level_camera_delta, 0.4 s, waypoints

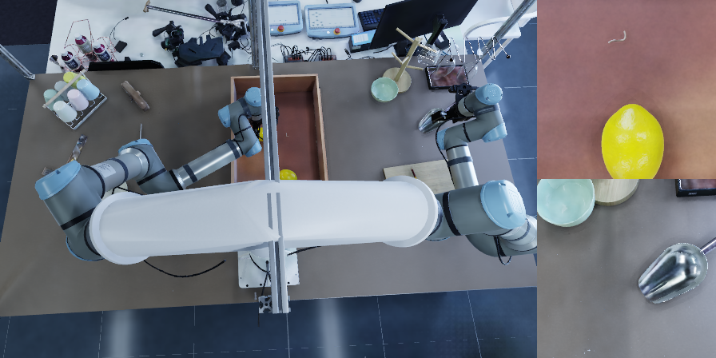R 742 1392 706, -6 99 16, 100 5 3, 88. L -61 1538 734, 0 100 0, -4 0 -100, 88. Camera 1633, 0 95 31, 100 0 0

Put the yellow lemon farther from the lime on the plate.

L521533501500500500500
